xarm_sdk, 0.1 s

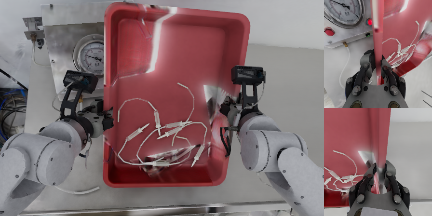R 513 -295 219, 67 -6 -74, -5 -100 3, 15. L 487 33 198, 54 -46 -70, -27 -89 37, 3. Camera 304 14 862, 27 -17 -95, -4 -99 17
right.set_servo_cartesian([513.4, -294.5, 219.4, 177.3, -42.0, -0.9])
right.set_gripper_position(103)
left.set_servo_cartesian([487.2, 32.5, 198.5, 152.2, -37.4, 0.9])
left.set_gripper_position(21)

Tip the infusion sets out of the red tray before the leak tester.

right.set_servo_cartesian([524.8, -238.8, 229.4, 178.1, -46.4, -0.5])
right.set_gripper_position(0)
left.set_servo_cartesian([495.5, 92.3, 207.8, 151.9, -41.9, 3.0])
left.set_gripper_position(0)
